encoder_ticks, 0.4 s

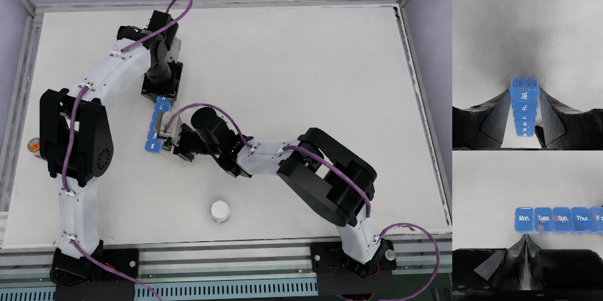R joints 50 124 64 37 -27 -12, 287 150 19, 16 92 -36, 98 -18 0, 0. L joints -20 133 110 -58 -2 -9, 427 156 15, 16 -1 -99, -19 -98 -2, 41. Camera 30 1 795, 30 -1 -95, -3 -100 0
2617,3461,2771,2466,1736,1917,0,1822,3566,3298,1394,2027,1949,41

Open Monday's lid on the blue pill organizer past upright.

2619,3453,2774,2453,1733,1917,0,1822,3568,3296,1398,2029,1937,30
